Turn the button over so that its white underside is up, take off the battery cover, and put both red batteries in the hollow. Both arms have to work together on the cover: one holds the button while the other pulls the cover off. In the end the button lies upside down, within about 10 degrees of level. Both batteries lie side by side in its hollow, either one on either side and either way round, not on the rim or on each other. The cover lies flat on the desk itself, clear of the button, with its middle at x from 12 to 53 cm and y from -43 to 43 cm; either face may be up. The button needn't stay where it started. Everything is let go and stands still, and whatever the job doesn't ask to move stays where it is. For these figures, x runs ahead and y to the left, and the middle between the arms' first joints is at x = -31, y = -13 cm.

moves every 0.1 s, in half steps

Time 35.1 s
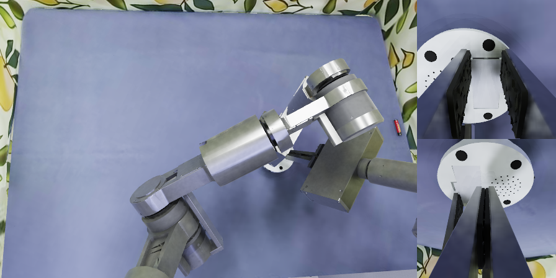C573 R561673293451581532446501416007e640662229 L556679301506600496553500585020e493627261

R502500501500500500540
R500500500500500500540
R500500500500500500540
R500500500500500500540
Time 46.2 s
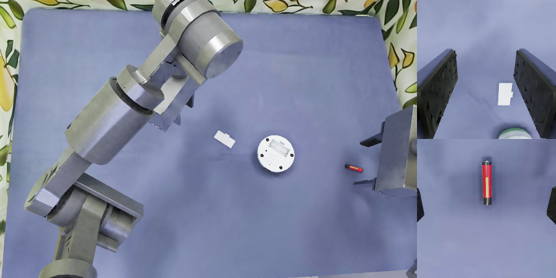C573 R611677289498600503473502404094e641655245 L502664312505600496553501585040e457623262

R518494497495496494500e500494508
R504498499
hold
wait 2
R496524501e500510485
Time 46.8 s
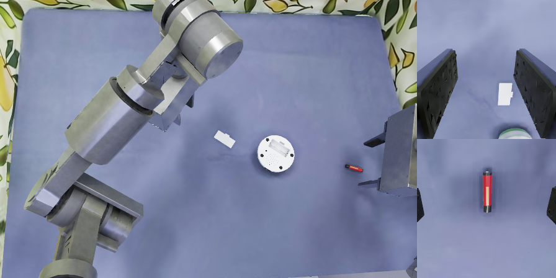C573 R612678289500600501474501403094e641655245 L502664312505600496553501585040e457623262

R492566500e503526457
R492576498e504528451
R497542495e502514473
R501510498
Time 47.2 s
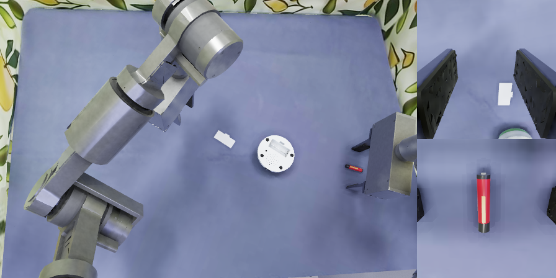C573 R611688289500600501475501403094e641659239 L502664312505600496553501585040e457623262

hold
hold
hold
R500500500500500500460
R500500500500500500460
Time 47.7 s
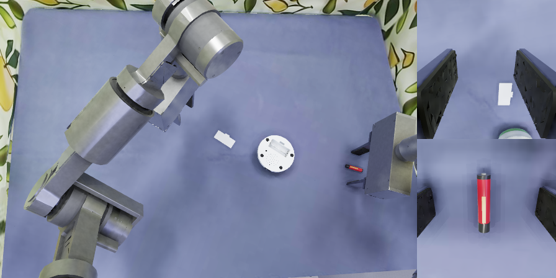C573 R611688289500600501475501403065e641659239 L502664312505600496553501585040e457623262

R500500500500500500460
R500500500500500500460
R500500500500500500465
R500500500500500500485
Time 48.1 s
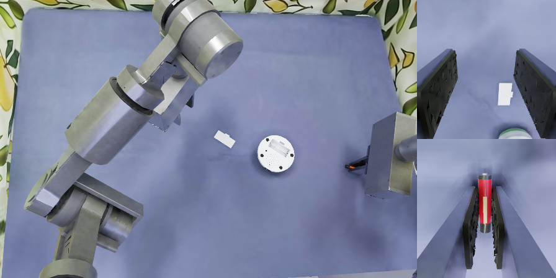C573 R611688289500600501475501403008e641659239 L502664312505600496553501585040e457623262

hold
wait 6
R493498504e498496506
R469490514501500502500e496488520
R440480526505498504500e493476536
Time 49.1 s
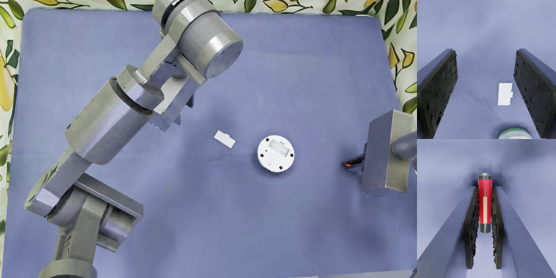C573 R606687291499600502475502403008e640656242 L502664312505600496553501585040e457623262

R417470533507498506500e488464553
R400464534507500506500e487452565
R393462530505502504500e484442573
R395462523503506503500e482432574
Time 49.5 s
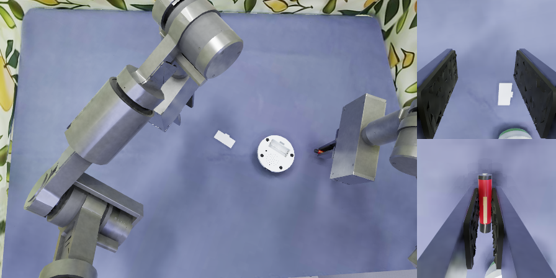C573 R585680297495600505473504404008e637646255 L502664312505600496553501585040e457623262

R404466515499510502500e482426572
R414472509498514499500e482420568
R429476508497518497500e482420561
R446478507495522496500e484422554
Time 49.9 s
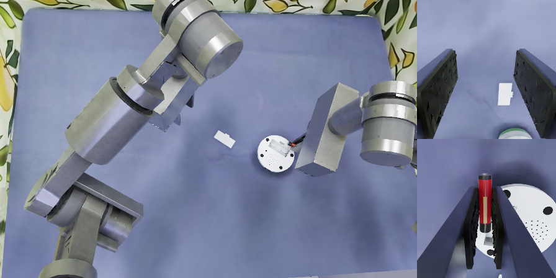C573 R568675298496600503461502408008e634631268 L502664312505600496553501585040e457623262

R460482507497524497500e487428544
R472486508497524497500e490440533
R483488509497518497500e491454522
R489492507499510498500e494472513
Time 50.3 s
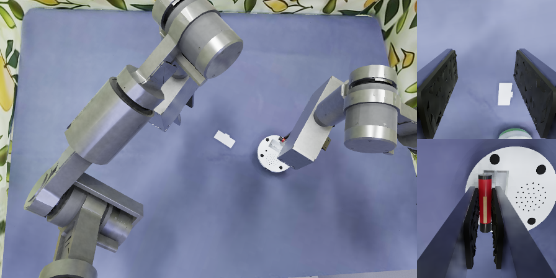C573 R563672300499600501448500415008e632619275 L502664312505600496553501585040e457623262

R495496503e498488506
R500500500
hold
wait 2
R498512499e501508496
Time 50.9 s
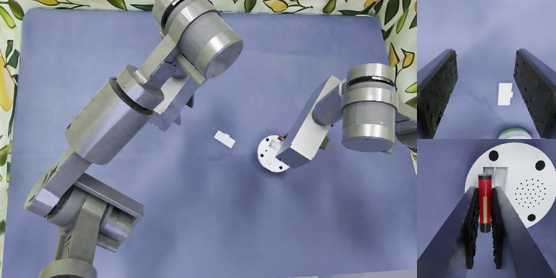C573 R562672300499600501447500415008e631618275 L502664312505600496553501585040e457623262

R496538499e503518490
R496544499e503522489
R498522499e502512494
R500504500
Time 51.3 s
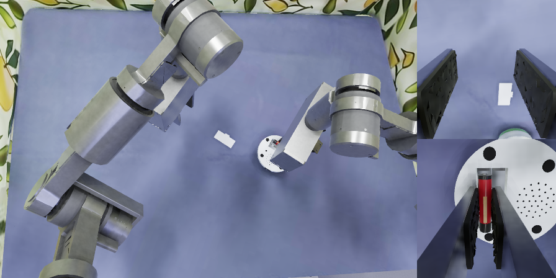C573 R561678299499600501447500415008e631621273 L502664312505600496553501585040e457623262

hold
hold
hold
R500500500500498500540
R500500500502498501540
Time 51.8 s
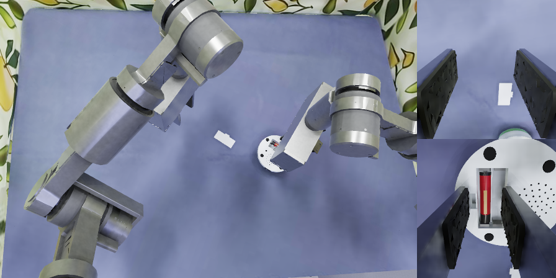C573 R561678299499600501447500415035e631621273 L502664312505600496553501585040e457623262

R500500500500500500540
R500500500500500500518
R500500500500500500506
hold
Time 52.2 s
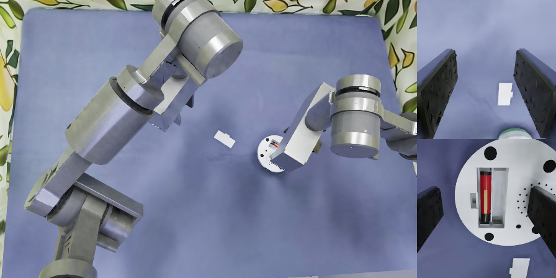C573 R561678300499600502448501415064e631621273 L502664312505600496553501585040e457623262

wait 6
R501498504501504502500e502504499
R504490516503514503500e505508497
R512480529505526504500e506512495
R520470544508540507500e508518494
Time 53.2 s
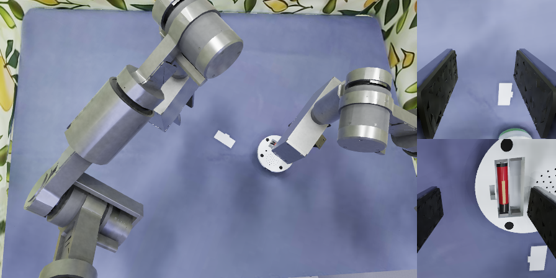C573 R563675304497600505435502424064e632623273 L502664312505600496553501585040e457623262

R533466556509552511500e513524491
R549464565509564513500e514530489
R568464571507576512500e512532487
R589468571505586512500e513534485
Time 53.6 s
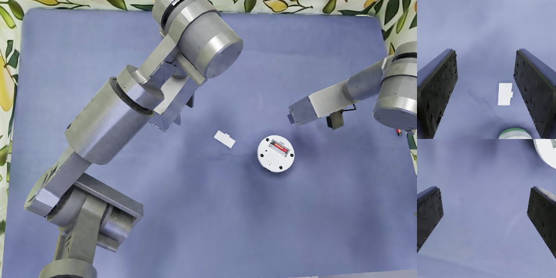C573 R575667318493599514406498466064e635629270 L502664312505600496553501585040e457623262

R609476566502594513500e514538481
R627488555500600513500e515540477
R643504539497604511500e513540477
R653516519493606510500e512540474
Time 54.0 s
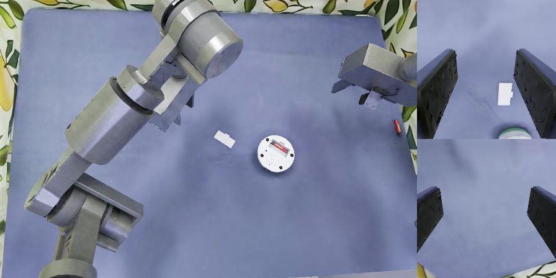C573 R603665329496598518409489540064e638637266 L502664312505600496553501585040e457623262

R655526499489604507500e509536476
R646534481486598504500e509532476
R631538467485590502500e507528477
R613538457485580502500e504526478
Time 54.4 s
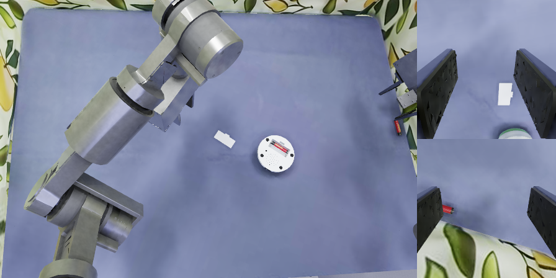C573 R632672325503600509458493591064e640643261 L502664312505600496553501585040e457623262

R591534454487566500500e504522480
R566526461490548499500e504516487
R537514476494526498500e502508492
R513504491498510499500e501502498
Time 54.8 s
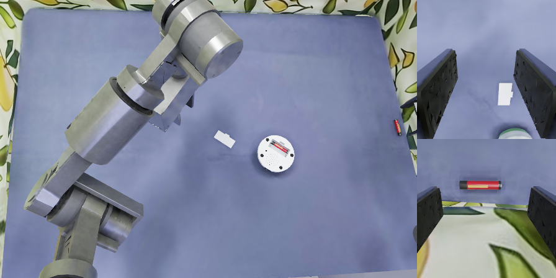C573 R644676318505600502486499599064e640647258 L502664312505600496553501585040e457623262

hold
hold
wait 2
R501524498e509512490
R500568494e526534470
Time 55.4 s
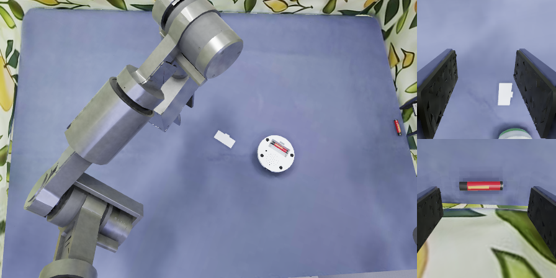C573 R644680318505600502488499599064e641648257 L502664312505600496553501585040e457623262

R501578490498498501500e531538466
R502542492e516520482
R501508498
hold
